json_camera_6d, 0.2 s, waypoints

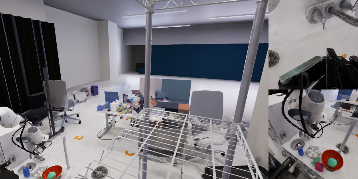R -933 598 1442, -17 73 66, -77 -51 37, 0. Camera 1120, 0 -97 -25
{"arm": {"position": [-0.933, 0.598, 1.442], "rotation": [-0.612, 0.449, -0.651, -0.774, -0.512, 0.373], "gripper": 0.000}}

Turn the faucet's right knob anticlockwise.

{"arm": {"position": [-0.933, 0.600, 1.445], "rotation": [-0.614, 0.448, -0.650, -0.772, -0.514, 0.374], "gripper": 0.000}}
